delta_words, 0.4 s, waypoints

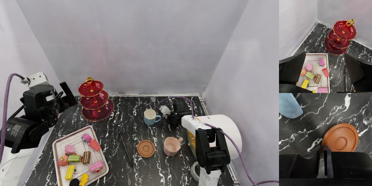R 217 830 519, -25 84 48, 60 -26 76, 7. L -343 436 385, -40 31 86, 88 -13 46, 94. Camera 857, 0 71 70, 100 0 0

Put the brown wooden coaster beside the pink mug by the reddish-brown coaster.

R left 2 up 29 away 7 tipaway 3 tipleft 1 close 7 L right 0
